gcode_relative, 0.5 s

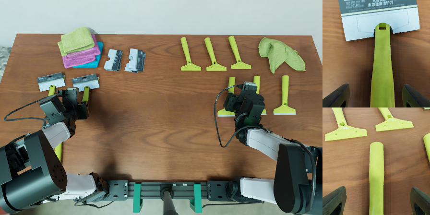R 381 -297 84, 82 -15 -55, -18 -98 0, 66. L 347 380 47, 70 6 -71, 7 -100 -1, 52. Camera 64 34 794, 34 -1 -94, 0 -100 1

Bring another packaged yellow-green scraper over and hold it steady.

T1 G91 G1 X0.0 Y0.0 Z0.0 A0.0 B0.0 C0.0 S66.0
T2 G91 G1 X-0.2 Y-0.6 Z-4.0 A-0.1 B-0.2 C0.3 S51.9
